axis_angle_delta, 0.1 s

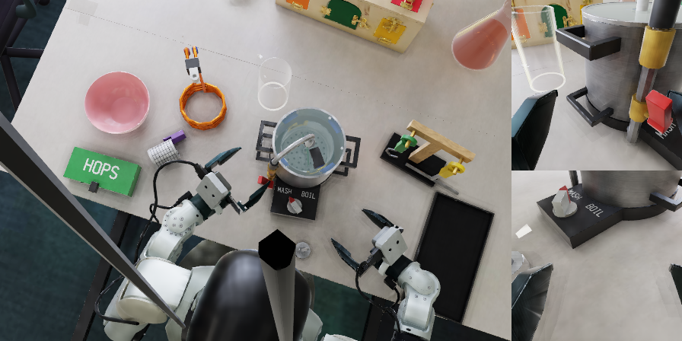R 219 -126 40, 36 86 -36, 90 -42 -11, 82. L 245 99 90, 88 -46 -9, -46 -89 1, 82. Camera 87 24 936, 18 7 -98, 38 -92 0

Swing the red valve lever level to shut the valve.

left position: -0.1 1.5 -0.2; rotation: -0.21 -0.52 0.83 0.9
